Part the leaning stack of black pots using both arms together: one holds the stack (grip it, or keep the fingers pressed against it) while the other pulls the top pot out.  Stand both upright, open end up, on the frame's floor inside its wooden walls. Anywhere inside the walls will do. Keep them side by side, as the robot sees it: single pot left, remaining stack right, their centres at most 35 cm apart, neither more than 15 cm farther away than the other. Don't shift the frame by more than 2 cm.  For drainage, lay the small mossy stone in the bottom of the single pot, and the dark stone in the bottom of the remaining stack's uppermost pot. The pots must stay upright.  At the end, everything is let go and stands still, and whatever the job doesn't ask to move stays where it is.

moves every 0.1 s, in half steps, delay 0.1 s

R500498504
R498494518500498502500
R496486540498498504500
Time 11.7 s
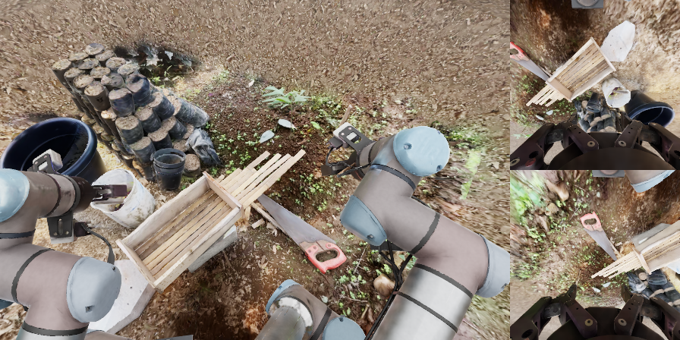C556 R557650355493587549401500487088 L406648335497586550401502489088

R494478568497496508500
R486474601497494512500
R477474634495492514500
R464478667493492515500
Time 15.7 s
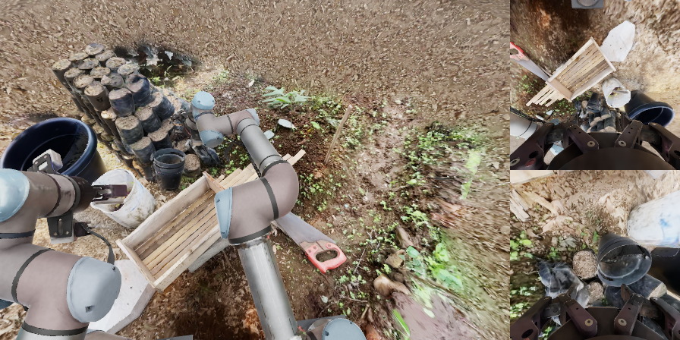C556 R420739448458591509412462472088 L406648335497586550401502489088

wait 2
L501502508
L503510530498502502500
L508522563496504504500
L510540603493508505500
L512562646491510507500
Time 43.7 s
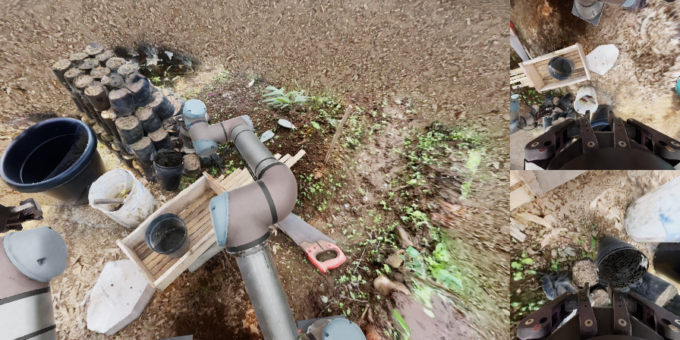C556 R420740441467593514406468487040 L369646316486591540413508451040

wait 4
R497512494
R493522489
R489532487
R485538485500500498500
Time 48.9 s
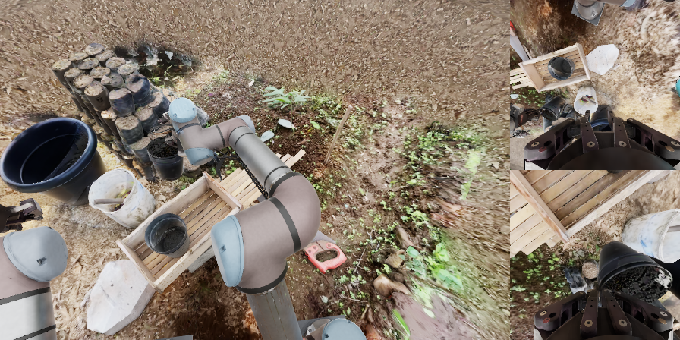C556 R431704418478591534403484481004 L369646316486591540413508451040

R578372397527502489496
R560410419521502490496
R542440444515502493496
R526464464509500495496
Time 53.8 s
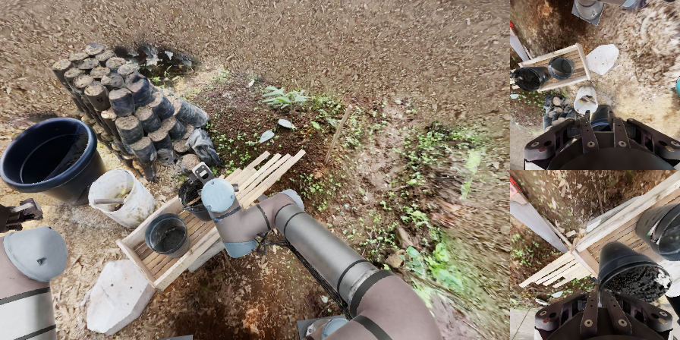C556 R467705371487583554402498480004 L369646316486591540413508451039

R504552500
R504548500
R502542500
R502536500
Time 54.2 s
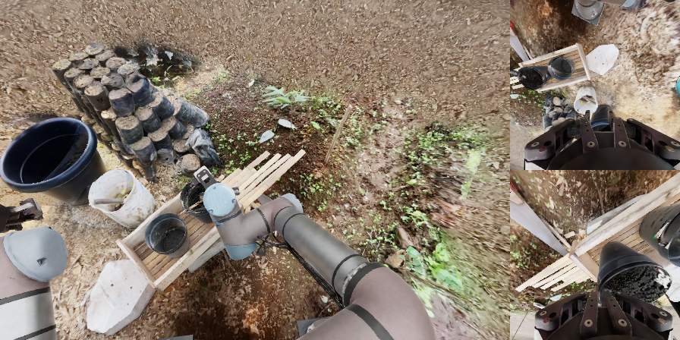C556 R468710371487583554402498480004 L369646316486591540413508451039

R502530500
R502528500
R502526498
R502524498
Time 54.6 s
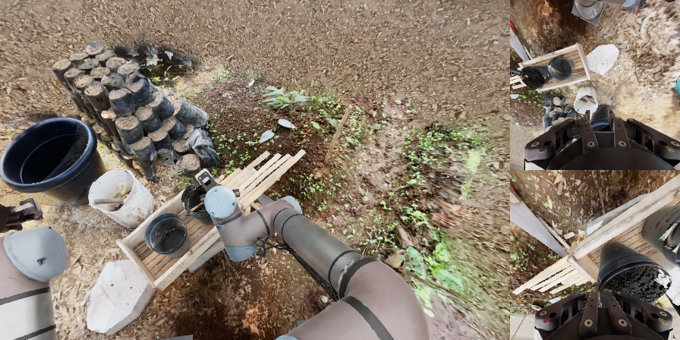C556 R468713371487583554402498480004 L369646316486591540413508451039

R502520498
R502514498
R500510498
R500506498
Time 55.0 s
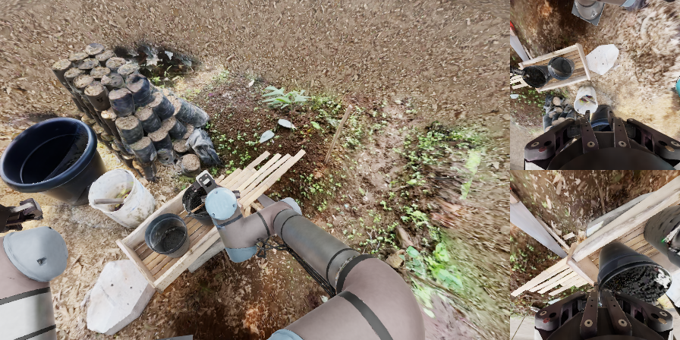C556 R468715371487583554402498480004 L369646316486591540413508451039

R500504498500500500540
R500504498500500500540
R500504498500500500540
R500502498500500500540
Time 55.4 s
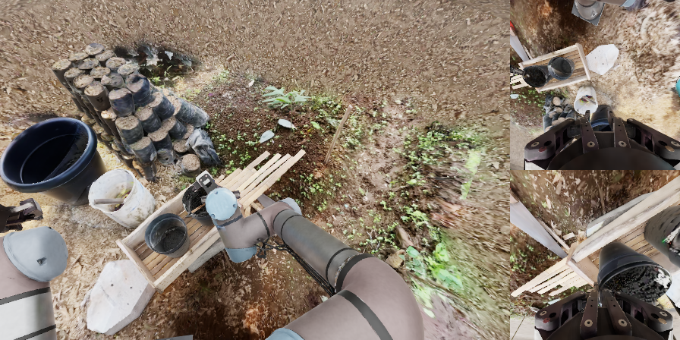C556 R468716371487583554402498480018 L369646316486591540413508451039

R500490498500500500540
R500476500500500500540
R500464500500500500531
R500452502500500500531
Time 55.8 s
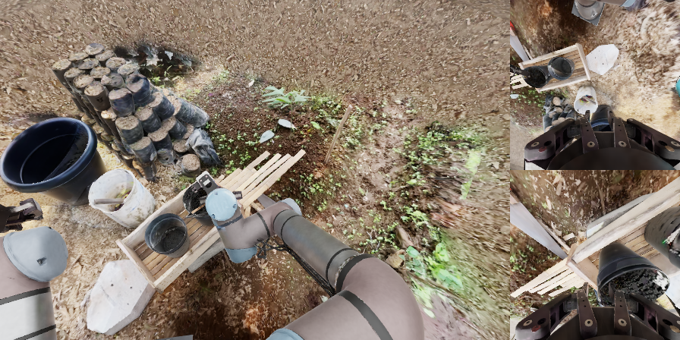C556 R468715371487583554402498480056 L369646316486591540413508451039

R500448502500500500519
R500446502500500500505
R500444502
R500450502
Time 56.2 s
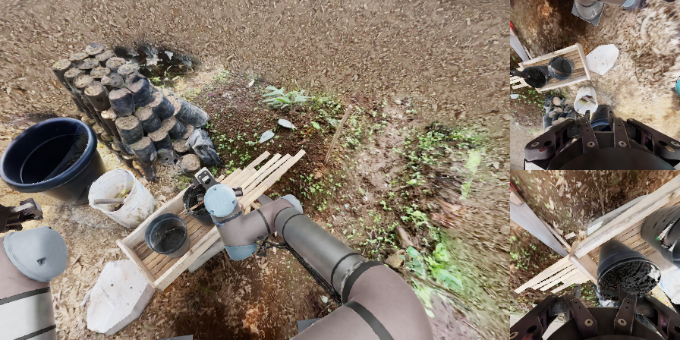C556 R468709371487584553402498480075 L369646316486591540413508451039

R500462502
R500474502
R500484502
R500490502
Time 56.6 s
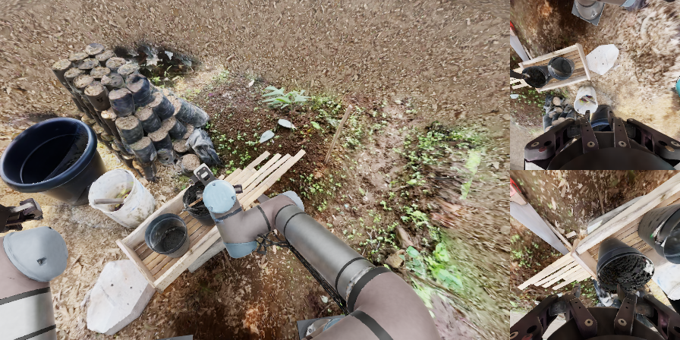C556 R468706371487584553402498480075 L369646316486591540413508451039

R500492502
R500496500
hold
hold
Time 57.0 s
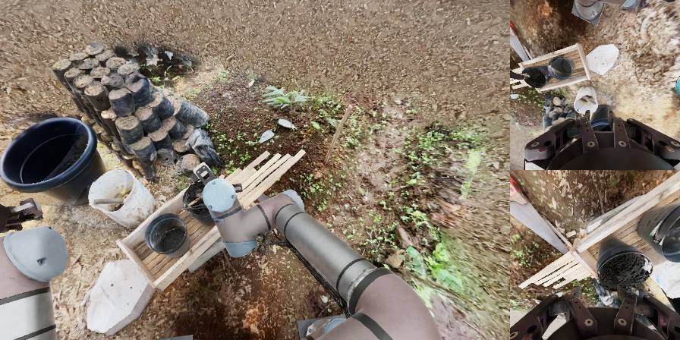C556 R468704371487583554402498480075 L369646316486591540413508451039

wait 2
R511506507500502500500
R546514524502512500500
R600526548504524498500
R668540572506542497500
R739552587509560493500
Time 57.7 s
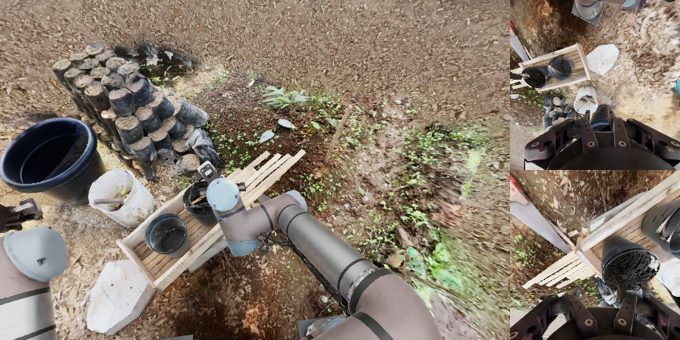C556 R475706375491583556401498486075 L369646316486591540413508451039

R706544570507552495500
R757552565509562493500
R695540543505548494500
R756548532507562493500
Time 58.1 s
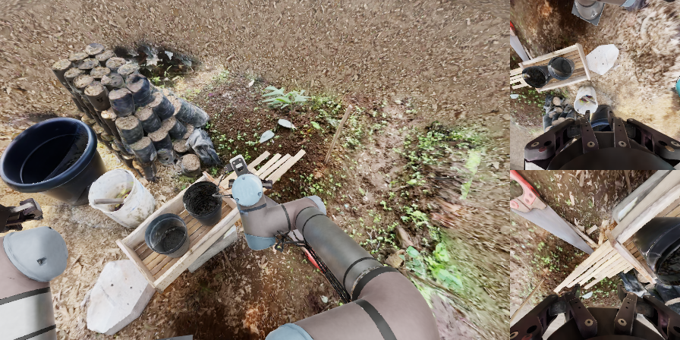C556 R503711384506581559400501510075 L369646316486591540413508451039

R814556510509578489500
R765546501507566491500
R816552470509578489500
R734538466507558491500
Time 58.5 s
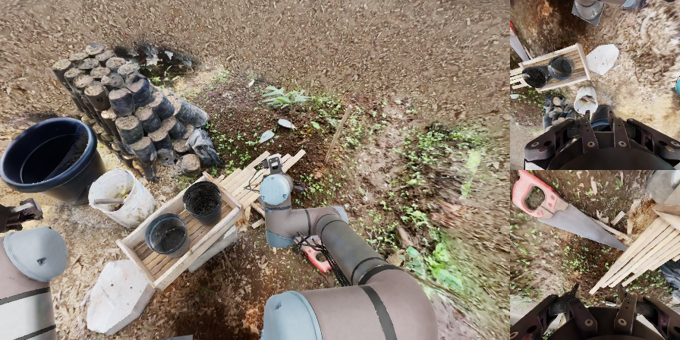C556 R536717386526578557407504537075 L369646316486591540413508451039

R780542430507572489500
R711532438505556492500
R755536398505572488500
R693528414505556492500
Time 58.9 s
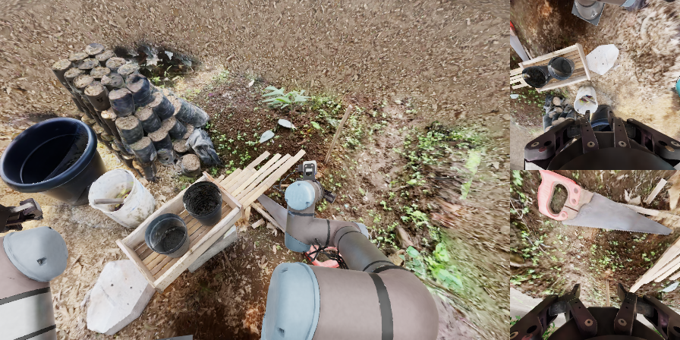C556 R566721379543575550420506560075 L369646316486591540413508451039

R729530371505570488500
R746530326505582486500
R697524350505568488500
R698524318503574486500
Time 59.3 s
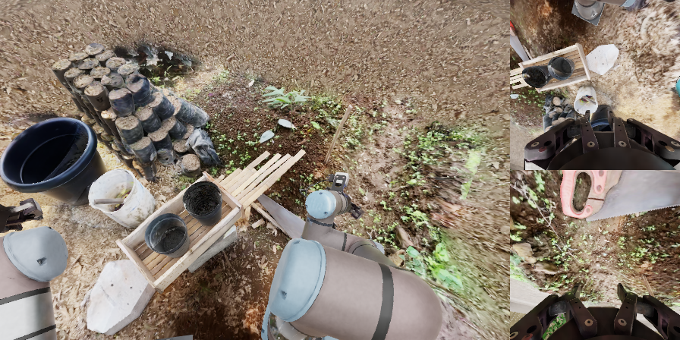C556 R594725364560571536442507581075 L369646316486591540413508451039

R682520298503576486500
R636516336503560490500
R623512325501562488500
R600510331501558490500
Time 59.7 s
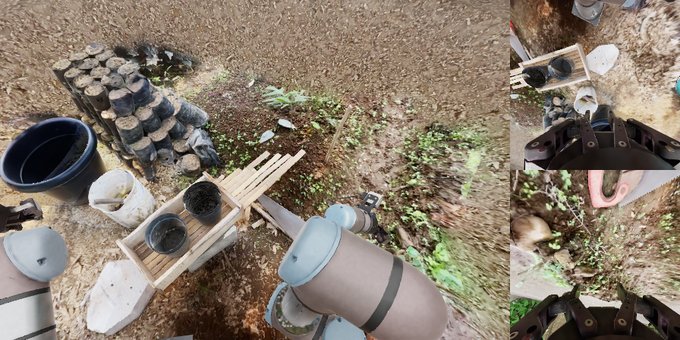C556 R612727345570568521465508593075 L369646316486591540413508451039

R583508341501552490500
R562506371501542492500
R539504411501528494500
R521502446500516498500
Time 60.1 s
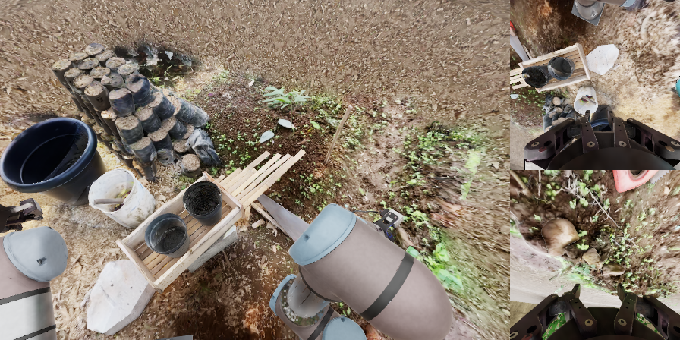C556 R624727325576564504488509599075 L369646316486591540413508451039

R509502471500508498500
R503502486
R501500494
hold
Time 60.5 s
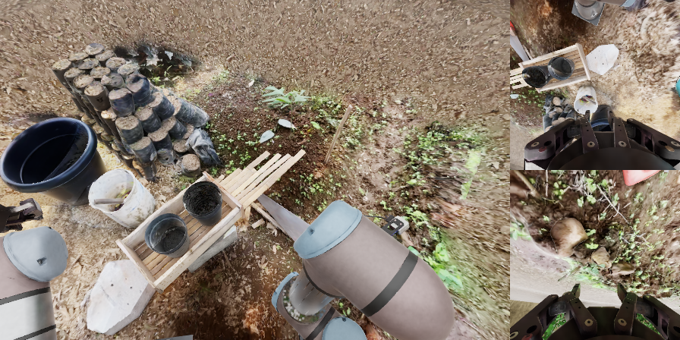C556 R625727322577564502491509599075 L369646316486591540413508451039

hold
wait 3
R500512500
R500524500
R500536498
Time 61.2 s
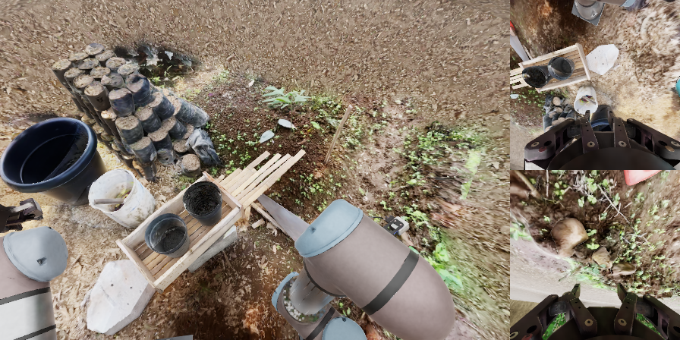C556 R625728322577564501491509599075 L369646316486591540413508451039

R500542498
R502546498
R502538498
R500538498
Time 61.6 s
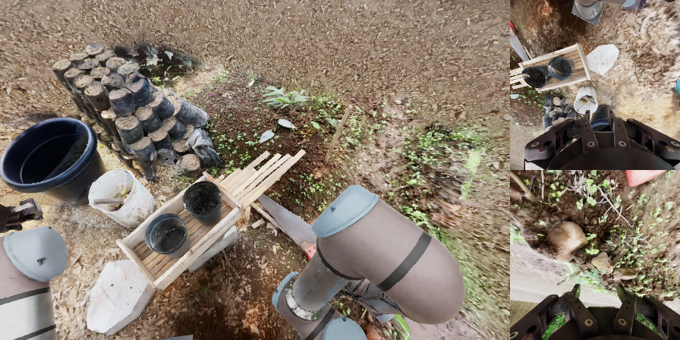C556 R625733321577564501491509599075 L369646316486591540413508451039

R500536498
R500536498500498500500
R500534500
R500532500
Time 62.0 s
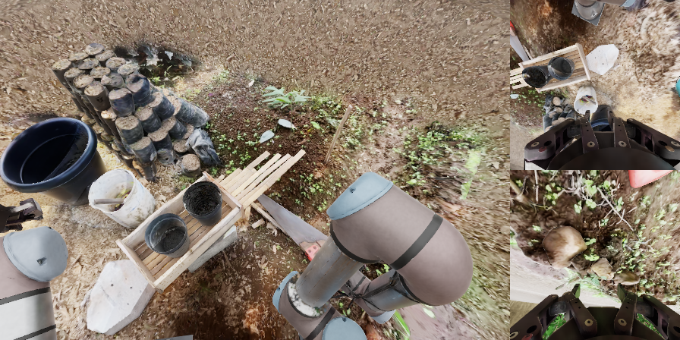C556 R625738321577564501491509599075 L369646316486591540413508451039

R500530500
R500528500
R500526500
R500522498
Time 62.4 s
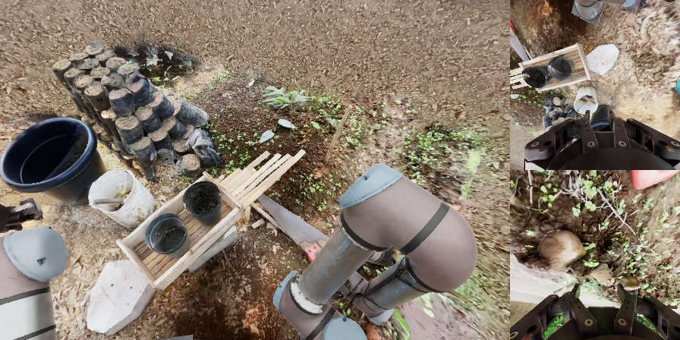C556 R625741321577564502490509599075 L369646316486591540413508451039

R500520500
R500516502
R500516502
R500514504
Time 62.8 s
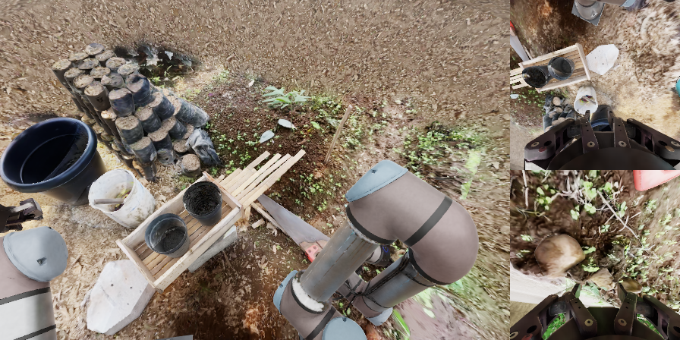C556 R625744321577564502490509599075 L369646316486591540413508451039

R500512504
R500510504
R500508504
R500508504
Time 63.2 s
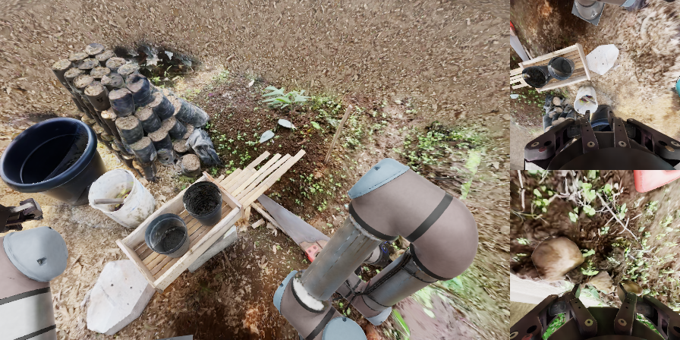C556 R625745321577564502490509599075 L369646316486591540413508451039

R500508504
R500508504
R500508504
R500508504
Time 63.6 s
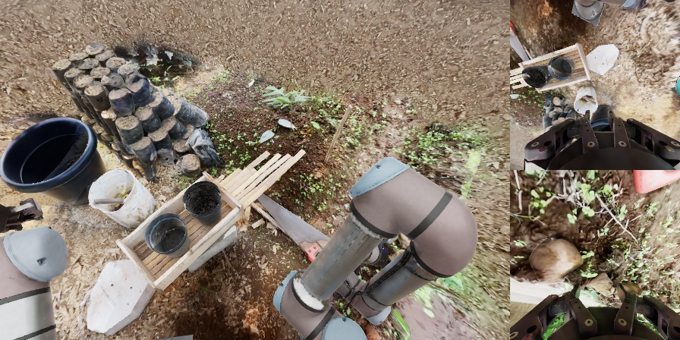C556 R625746321577564502490509599075 L369646316486591540413508451039

R500508504
R500508504
R500508504
R500506504
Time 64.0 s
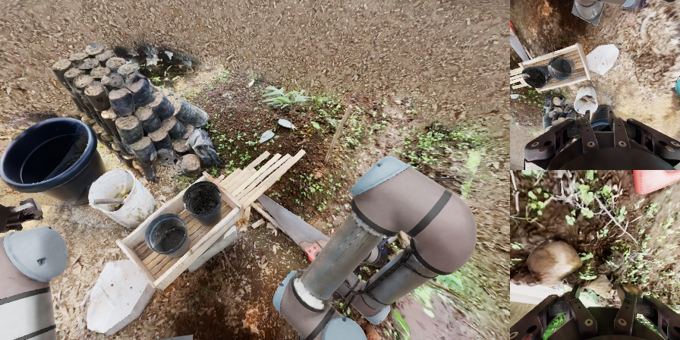C556 R625747322577564502490509599075 L369646316486591540413508451039

R500506504
R500506502
R500504502
hold
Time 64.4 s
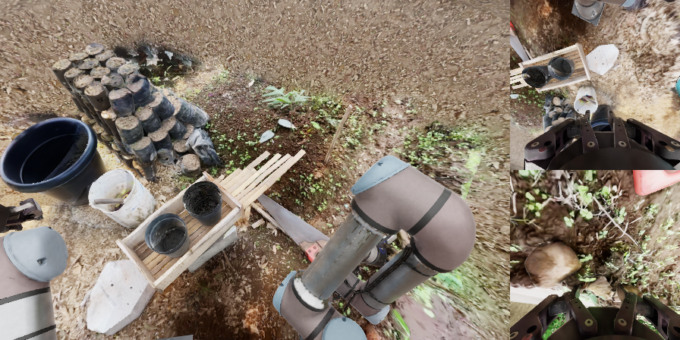C556 R624748322577564502490509599075 L369646316486591540413508451039

hold
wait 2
R502502502
R502504502
R502504500500498500460
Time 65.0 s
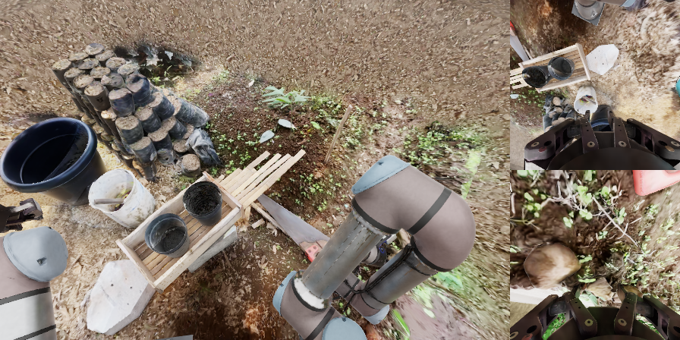C556 R625748322577564502490509599075 L369646316486591540413508451039

R502502500500498500460
R500500500500498502460
hold
R500500498500500502460
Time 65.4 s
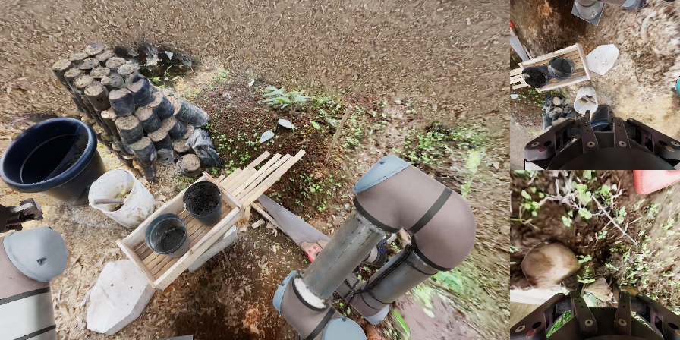C556 R625749322577564502490509599054 L369646316486591540413508451039

R500500498500500500460
R500488500500500500460
R500476500500500500460
R500464500
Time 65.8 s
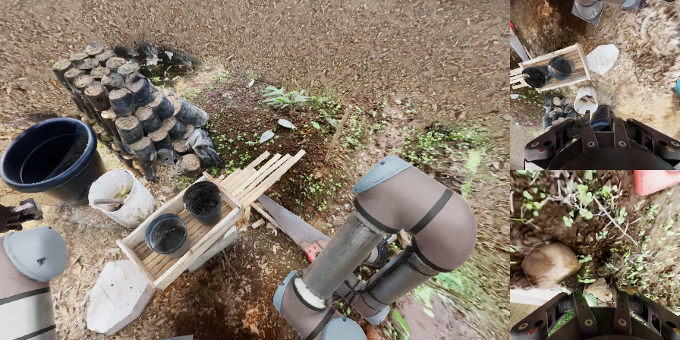C556 R625748322577564502490509599054 L369646316486591540413508451039

R500456500
R500452500
R500450500
R500458500
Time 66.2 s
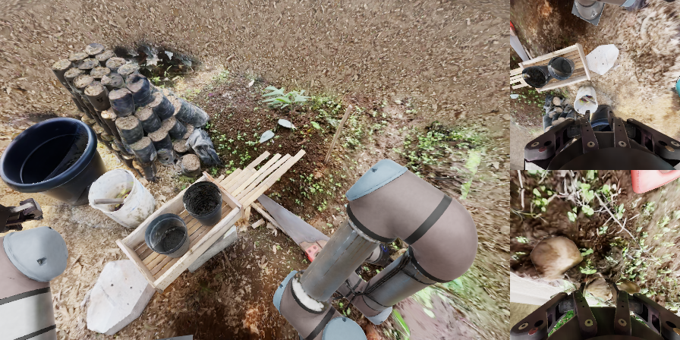C556 R625743322576564502489509599054 L369646316486591540413508451039

R500458500
R500458500
R500454502
R500452502
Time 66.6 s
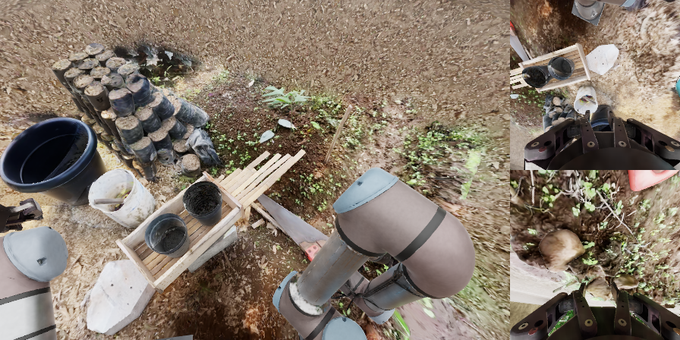C556 R625738322576564502489509599054 L369646316486591540413508451039

R500450502
R502448502
R502456502
R502456502
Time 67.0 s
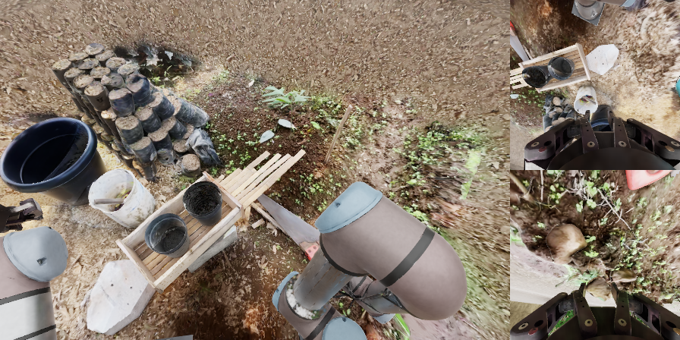C556 R624732322576565502489509599054 L369646316486591540413508451039

R502456502
R502452502
R500450502
R500448502
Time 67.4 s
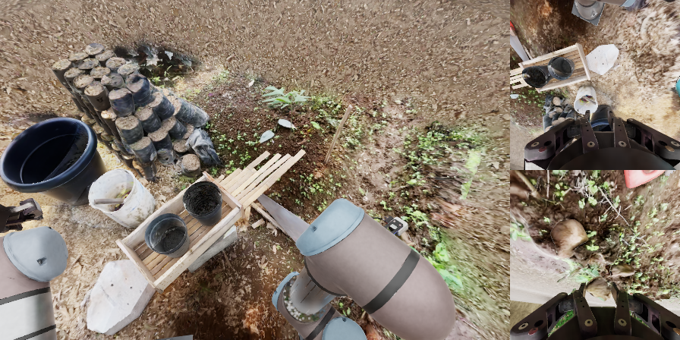C556 R625727322576565502489509599054 L369646316486591540413508451039

R500448502
R502456502
R502456502
R502454502
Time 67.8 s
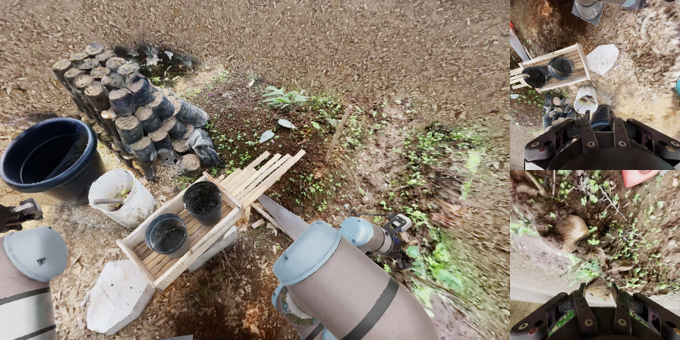C556 R624722322576565502489509599054 L369646316486591540413508451039

R502452500
R502450500
R502448500
R502448502
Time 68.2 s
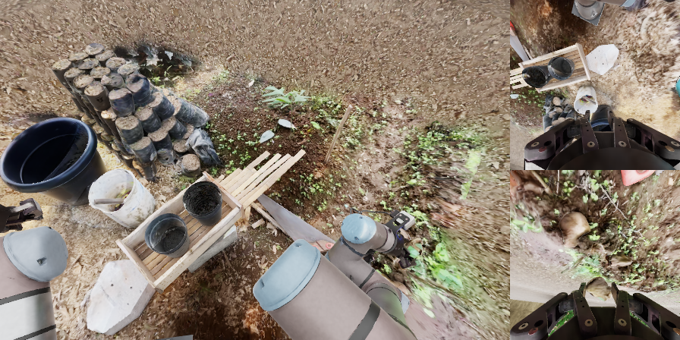C556 R624716322576565502489509599054 L369646316486591540413508451039

R502456502
R502466502
R500478502
R500486502
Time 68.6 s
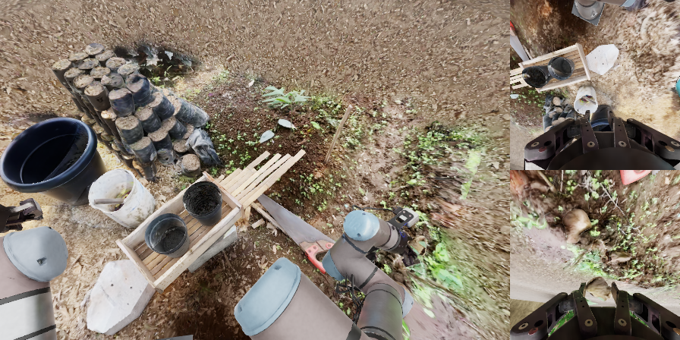C556 R624712322576565502489509599054 L369646316486591540413508451039

R500492502
R502494502
R502496502
R502496502
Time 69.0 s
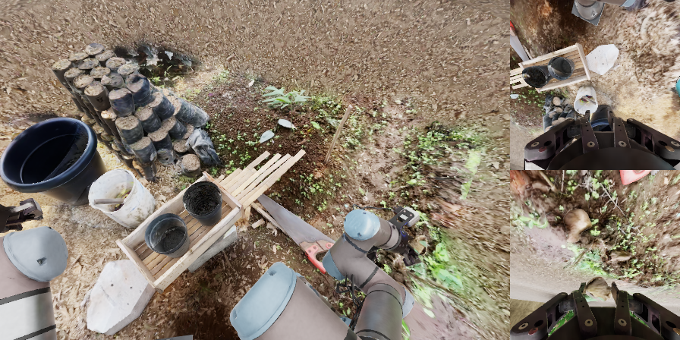C556 R624711322576565502489509599054 L369646316486591540413508451039

hold
hold
hold
hold
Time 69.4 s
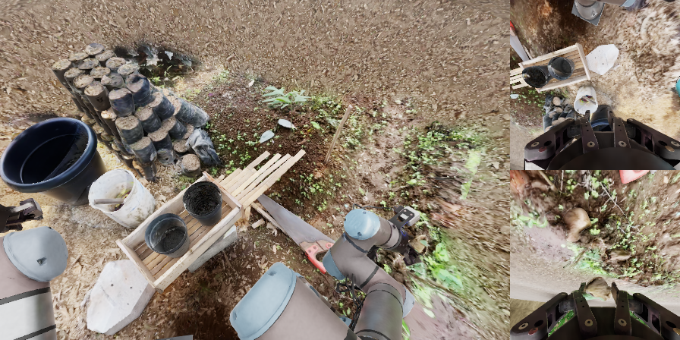C556 R625711322577564502490509599054 L369646316486591540413508451039

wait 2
R497500508
R491500529498492504490
R480498566497484508490
R462496609495472514490
R437494655494458520490
R403492696490446525490
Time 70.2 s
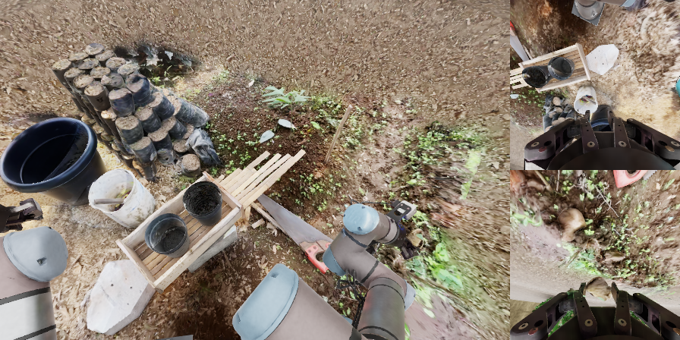C556 R622710331574567507482510598054 L369646316486591540413508451039

R362488728487436529490
R380490683490448523490
R341488694485442527490
R292484701481434528490
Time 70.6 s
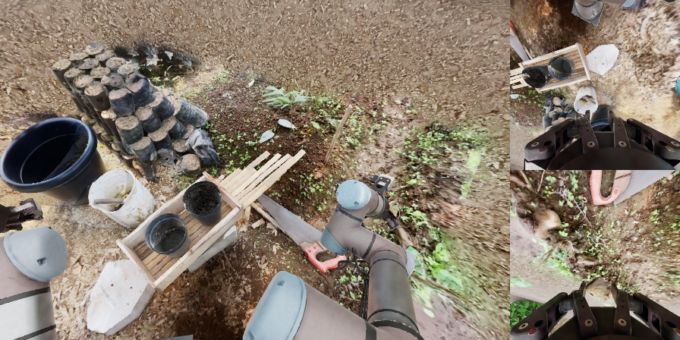C556 R608709356563575521458510590054 L369646316486591540413508451039

R324488658484446523490
R269482667479438526490
R320486615484454519490
R257482622480444524490
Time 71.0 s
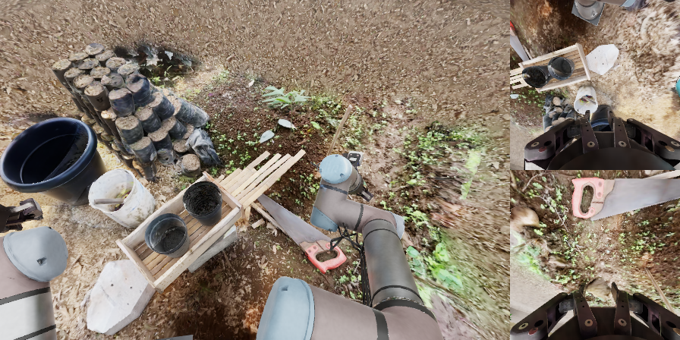C556 R584707377548583529436511576054 L369646316486591540413508451039

R311486586484458519490
R239478588478444522490
R295482561482458516490
R222476552474444520490
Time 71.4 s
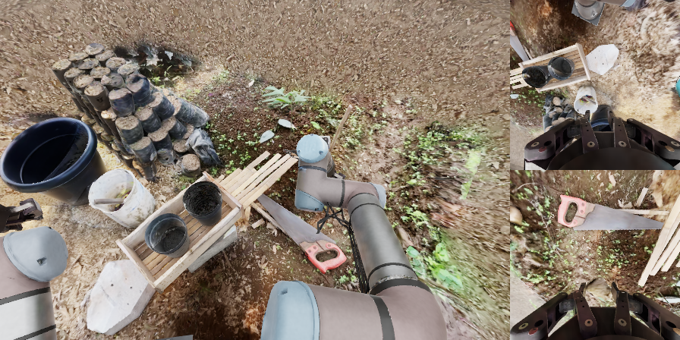C556 R558705388535589531421510560054 L369646316486591540413508451039

R284480532481458514490
R213472513472446515490
R277478501479458512490
R211470474471446513490
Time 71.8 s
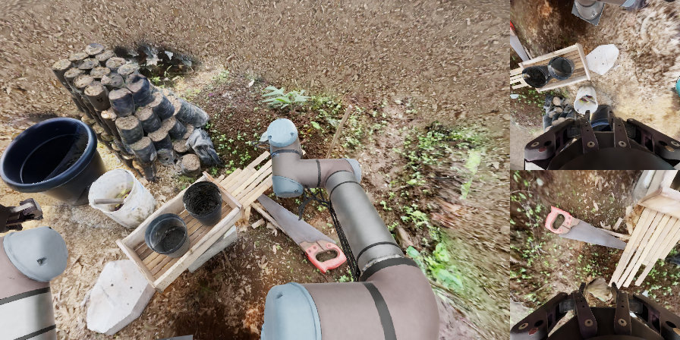C556 R528702393523593528410510542054 L369646316486591540413508451039

R278476473477458510490
R219468437471448511490
R286476443477460508490
R236466405471452509490
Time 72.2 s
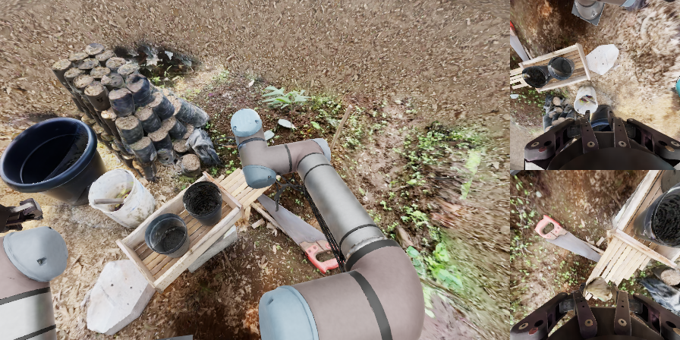C556 R497699389514597521403509522054 L369646316486591540413508451039

R301474421477464506490
R258466381471456505490
R318474402480466504490
R286466361474458504490
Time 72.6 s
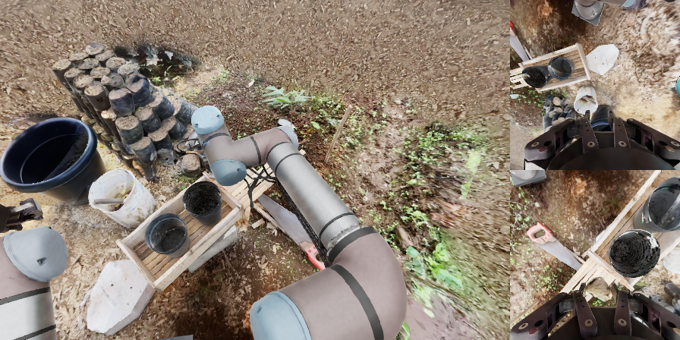C556 R470695378508599513400507505054 L369646316486591540413508451039

R273462328470454501490
R319468354476462500490
R317464332474460500490
R332464323476462498490
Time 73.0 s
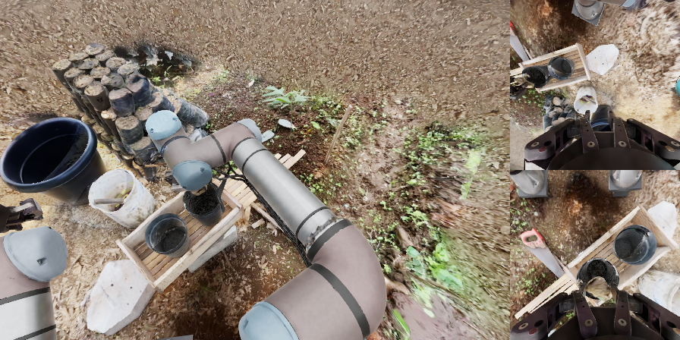C556 R446691360506600504401506487054 L369646316486591540413508451039

R344464320476464498490
R369468333478468496490
R404474368482476496490
R440484412488484497490
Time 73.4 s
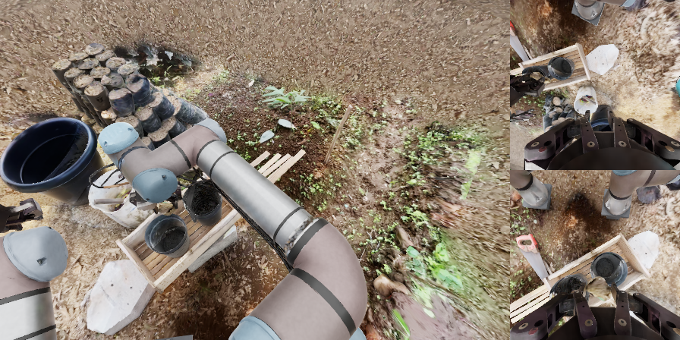C556 R428687340507600495404505472054 L369646316486591540413508451039

R467490447494490499490
R483496472496494500490
R491498485
R497500494
